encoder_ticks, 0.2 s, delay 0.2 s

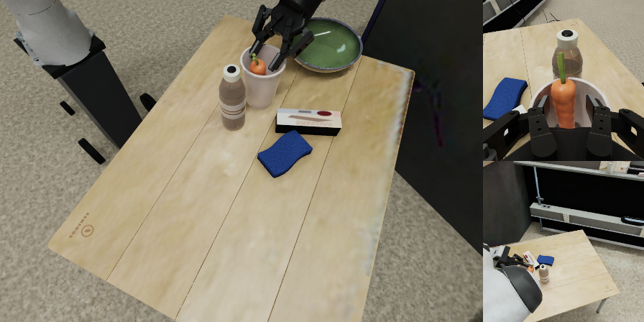R joints 43 43 -4 -86 -35 89 97, 530 238 136, -2 -80 -60, -100 2 0, 46. Camera 794 -143 542, -30 34 -89, 75 66 0
2537,2533,2001,1066,1649,3065,3156,46

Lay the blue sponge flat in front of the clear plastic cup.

2546,2545,2001,1141,1658,3011,3127,46
